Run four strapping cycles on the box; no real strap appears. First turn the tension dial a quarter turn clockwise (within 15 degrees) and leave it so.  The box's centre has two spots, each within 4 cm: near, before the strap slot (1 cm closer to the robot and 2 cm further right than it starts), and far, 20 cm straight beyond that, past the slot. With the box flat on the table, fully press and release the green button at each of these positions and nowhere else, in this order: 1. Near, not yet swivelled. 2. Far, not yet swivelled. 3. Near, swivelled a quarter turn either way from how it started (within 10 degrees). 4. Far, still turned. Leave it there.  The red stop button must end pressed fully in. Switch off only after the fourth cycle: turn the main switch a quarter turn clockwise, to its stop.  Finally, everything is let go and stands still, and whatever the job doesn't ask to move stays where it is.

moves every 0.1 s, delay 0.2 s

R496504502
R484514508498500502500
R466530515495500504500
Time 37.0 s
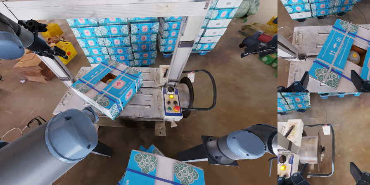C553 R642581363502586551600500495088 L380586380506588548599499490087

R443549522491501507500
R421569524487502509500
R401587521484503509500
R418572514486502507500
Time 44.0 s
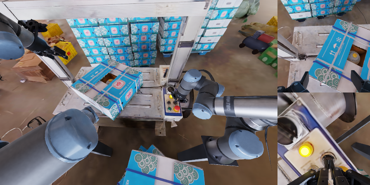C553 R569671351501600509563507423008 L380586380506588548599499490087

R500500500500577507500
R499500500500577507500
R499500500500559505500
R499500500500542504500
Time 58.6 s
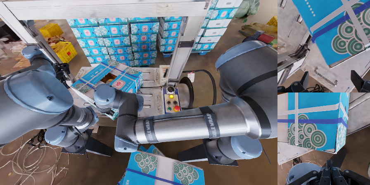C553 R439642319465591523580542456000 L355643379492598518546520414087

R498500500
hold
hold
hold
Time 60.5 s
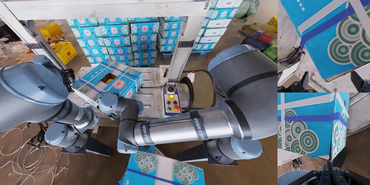C553 R439654320464590524579543456000 L356656380492598518546520414087

R501508506 L504507502
R501504506 L503503503501500501500
R501502506499500499500 L501501503
R500500506 L500499504
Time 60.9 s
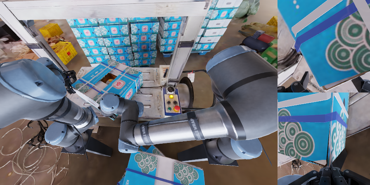C553 R439658321464590524579543456000 L357659380492598518546520414087

R500499506500500498500 L500498504
R500499507 L499498504
R501498509500500497500 L499497505501500502500
R500498510 L499496506
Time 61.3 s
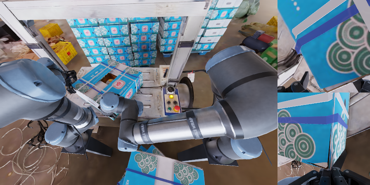C553 R439658321465591523580542456000 L357659381491598519546521414087

R500497512500501497500 L499496507
R500497513 L499496507502500502500
R501497514 L499496508
R502498515500501497500 L499496509
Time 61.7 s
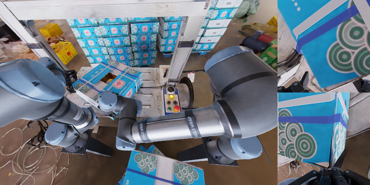C553 R438657322467592523581540456000 L357659382490598519546522414087

R503498516 L500496510501499502500
R503499517 L500496511
R503499517500500497500 L501496511501499502500
R503499517 L501497511
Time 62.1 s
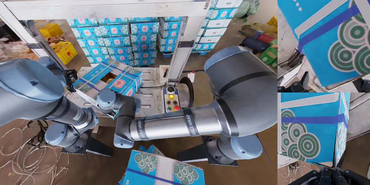C553 R438657325469592522581538456000 L357658383488597520546523414088

R504500517 L501497512502500502500
R504499517501501497500 L501497512
R504499517 L501497512
R503499518 L501497512502499502500
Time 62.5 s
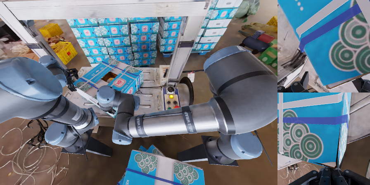C553 R438656327470593522582537456000 L357658386487597520546524414088

R503499518501501497500 L501496512
R503499518 L501496512
R503499518 L501496512
R504499518500500497500 L501496512501499502500
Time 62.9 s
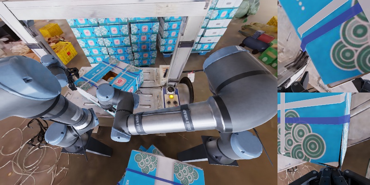C553 R439656330472593522582536456000 L357657388486597521546526415088

R504499517 L501497512
R504499517 L500497512
R504499517 L500497512501500500500
R503499518500500498500 L501498512
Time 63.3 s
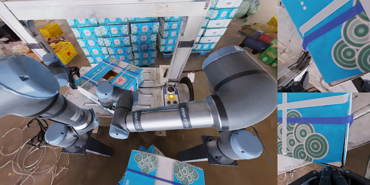C553 R439656333473594522583534456000 L358657390484596522546526415088

R503499518 L501498512500500499500
R500500500500500500500 L500500500
L500500500
L499501493
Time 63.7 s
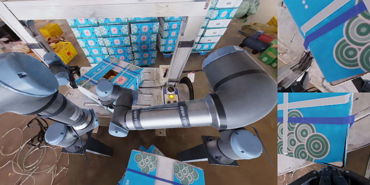C553 R439655335474594522583534456000 L357656392484596521546526415088

L499501493
L499501494
L499500496
L500500498
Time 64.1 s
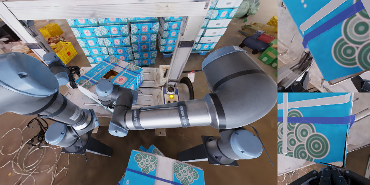C553 R439656334474594522583534456000 L357657391485596522546526415087

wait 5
R504503498 L503502499
R509505495500501499500 L506504499500501501500
R513508492500502498500 L509506498
R514509490 L510507499
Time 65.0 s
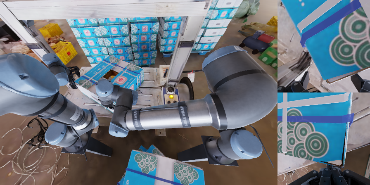C553 R439656334474594522583534456000 L358657391485597521546526415087

R510508493 L508505499
R507507497 L506504500
R503504501 L503502501
R501502503 L502500502
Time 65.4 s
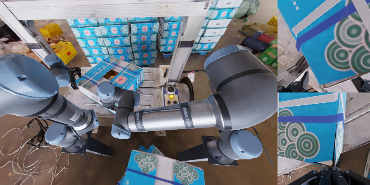C553 R442658332475594522583532455000 L360658390484596522546527415087

R500500504 L501499503
R500500505 L500498504
R500499507 L499498505
R500499508 L499498505
R500499509 L499498505
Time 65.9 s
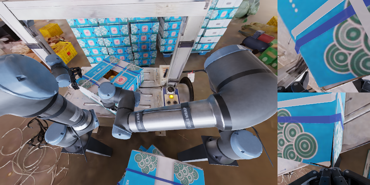C553 R443658332475594522583532455000 L360658391484596522545527415087

R500499511 L499497506
R501498512 L500497507
R501498513 L500497507
R501499513 L500497508
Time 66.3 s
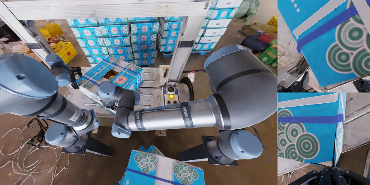C553 R442657333475594522583532455000 L360658391484596521546526415087

R501499514500500499500 L500497509500500499500
R502499515 L501498510
R502500516 L501498511
R503500517500500498500 L501498511499500498500
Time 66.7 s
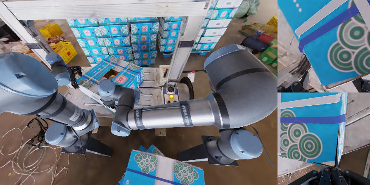C553 R442657335475594522583532455000 L360657393484596521546526415088

R503500517 L502498512
R503500517499500498500 L502498512
R503500517 L502498512
R503500517499500498500 L502498512500499498500
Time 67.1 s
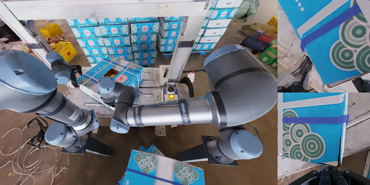C553 R442656338476595521584531456000 L360657395486597520546525415088

R503500517 L502498512
R503500517 L502498512
R503500517500500498500 L502498512499500498500
R503500517 L502498512
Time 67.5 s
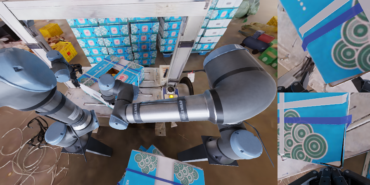C553 R443656341477595520585530456000 L360657398487597520547524415088

R503500517500500497500 L502498512
R503500517 L502498512499500498500
R503500517 L502498512
R503500517499500498500 L502499512
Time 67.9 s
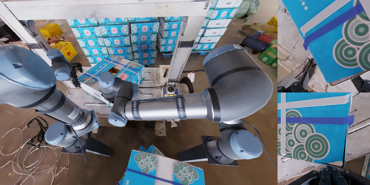C553 R443655344478596519585528456000 L361656400488597519547523415088

R500500500500500500500 L500500500
R500500500 L500500500
L499501495
L499501495
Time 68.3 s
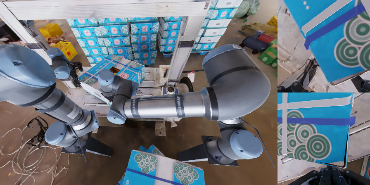C553 R443655345479596518586527456000 L361656401489598519548522415087

L499501496
L500500497
hold
hold
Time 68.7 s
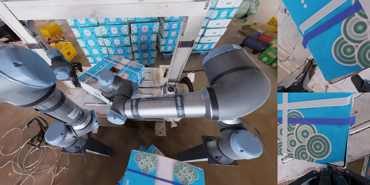C553 R443655345478596519585528456000 L361656400489598519548522415087

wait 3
R499500499 L504504500
R498500498500501499500 L508509499
R498500497 L510511499
R502503495 L509510499
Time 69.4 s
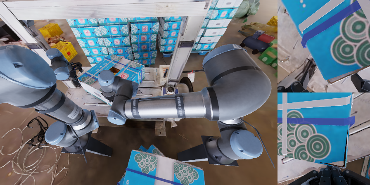C553 R443655345478596519585528456000 L361656400489598519548522415087

R507507492 L506508499
R511511490 L504505499
R515512489 L502503499
R512509491 L501502499
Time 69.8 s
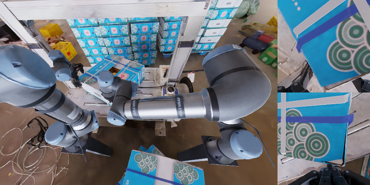C553 R443655344479596519585527455000 L363658400489598519548522415087

R509507496
R505506500
R502503503 L500500501
R501501504 L500499502
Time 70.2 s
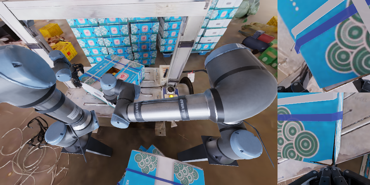C553 R446658342479596519585527455000 L363659399489598519548522415087

R500500505 L500498503
R500499506 L499497504
R499499506 L499496505
R499498507 L499496505
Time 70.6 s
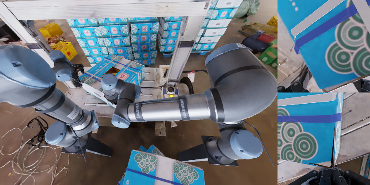C553 R447658342479596519585527455000 L363659400489598519548522415087

R500498508 L499496506
R500498509 L499495507
R501498511 L499495508
R501498512 L499495508
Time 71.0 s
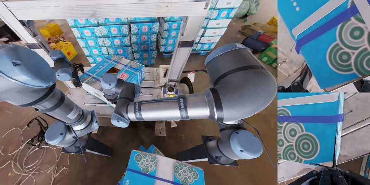C553 R446658343479596519585527456000 L363659400489598518548521415088

R501498513500500499500 L500495509
R501498513 L500495509500500499500
R502499514500500498500 L500495510
R502499515 L501496511
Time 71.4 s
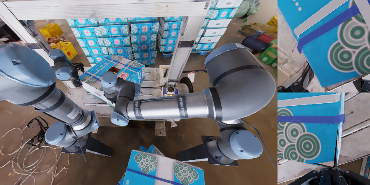C553 R446657344479596518586527456000 L363658402489598518548521415088

R503499517499500498500 L501496512
R503499518 L501495513
R503499519 L501495513
R503499519499500498500 L501495514500499499500
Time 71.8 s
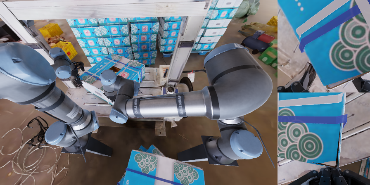C553 R446656347480596518586526456000 L363658404490598518548520415088

R500500500500500500500 L500500500500500500500
L500500500
L499502493
L499502493
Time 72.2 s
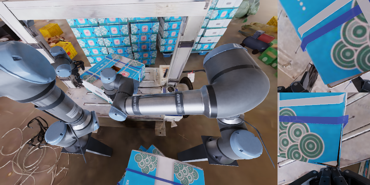C553 R446656348481597517586525456000 L363657406490598517548520415088

L499501494
L499500496
L499499498
hold
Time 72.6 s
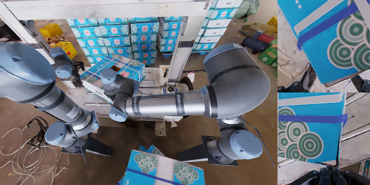C553 R446656348481597517586525456000 L363658404490598517548520415087

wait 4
R503504501500501499500 L503503502
R506508500 L506506503500501499500
R505508501 L505505504
R505507502 L505504504
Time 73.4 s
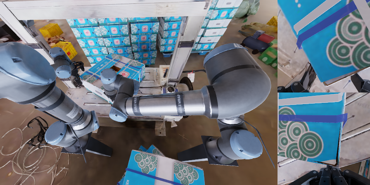C553 R446656348481597517586525456000 L363657404490598518548521415087

R503504504 L503502504
R502502505 L502500504
R501501506 L501499505
R501501508 L501499505
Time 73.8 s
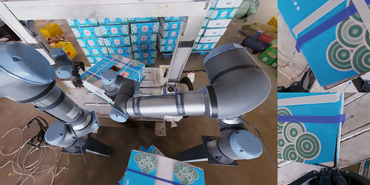C553 R447657348481597517586525455000 L364658405491598518547520414087

R501500509 L500498505
R501499510500501499500 L500498505
R502499512 L500497507
R502499512 L500497507
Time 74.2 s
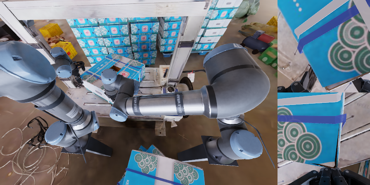C553 R447657348481597517586525455000 L364658406491598518547520414088

R502499513 L501497508
R502499514500501498500 L501498508
R503499515 L502498509500499500500
R503500515 L502498510
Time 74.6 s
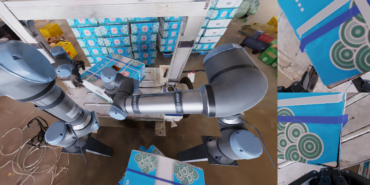C553 R447657350482597516586524455000 L364657407491598518547520414088

R500500500500500500500 L500500500
L500500500
L499502493
L499502493
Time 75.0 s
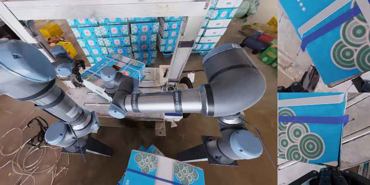C553 R447656351482597516586524455000 L364657408491598517548520414088

L499502494
L500501496
hold
hold
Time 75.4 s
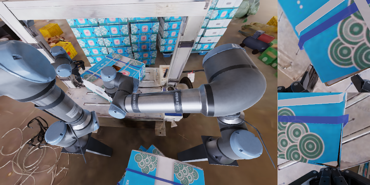C553 R447657350482597516586524455000 L364657407491598518548520415087

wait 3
L503504503
R499500500501501499500 L506508504
R503503499 L506508504
R506507498 L505507503
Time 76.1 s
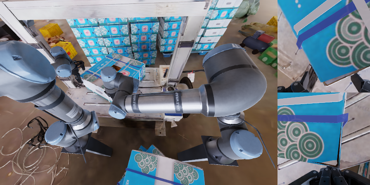C553 R447657350482597517586524455000 L364658406491598518548520415087

R506507499 L503504502
R505505501 L501502502
R503502502 L500500503
R501500504 L500498503
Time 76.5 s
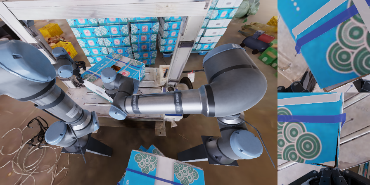C553 R448658350483597517586523454000 L365659407491598518548520415087

R501499505 L499497505
R501499507 L499496506
R501498508 L499495507
R501498509499500499500 L499495507
